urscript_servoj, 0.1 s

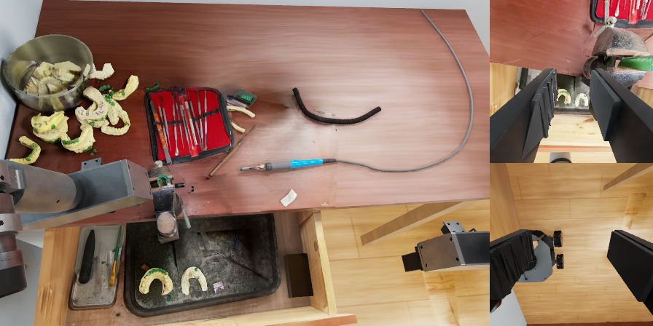R joints 128 -59 -64 -102 42 147 18, 347 -457 56, 1 0 -100, -3 -100 0, 72. L joints 6 91 -49 -75 -53 110 -90, 470 80 119, 26 -9 -96, 18 -97 14, 31. Camera 298 -62 623, 41 -11 -90, -8 -99 9
servoj([2.2332, -1.0323, -1.1221, -1.7757, 0.7325, 2.5579, 0.3156]) # right
rq_move(0) # right
servoj([0.1051, 1.5847, -0.8499, -1.3026, -0.9218, 1.9151, -1.5632]) # left
rq_move(145) # left

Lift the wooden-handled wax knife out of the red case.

servoj([0.1115, 1.5518, -0.8753, -1.1957, -0.8235, 1.8128, -1.4599]) # left
rq_move(142) # left
